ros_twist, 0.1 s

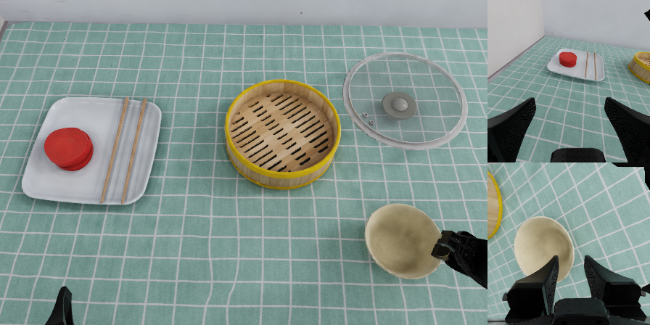R 257 -288 84, 35 18 -92, -40 -86 -31, 37. L 167 330 120, 92 14 -37, 18 -98 9, 100. Camera 86 29 683, 48 1 -88, 2 -100 0

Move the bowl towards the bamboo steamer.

right_twist: {linear: {x: 0.009, y: 0.000, z: -0.024}, angular: {x: 0.00, y: 0.00, z: 0.00}}
right_gripper: {position: 0.036}
left_twist: {linear: {x: 0.000, y: 0.000, z: 0.000}, angular: {x: 0.00, y: 0.00, z: 0.00}}
left_gripper: {position: 0.100}
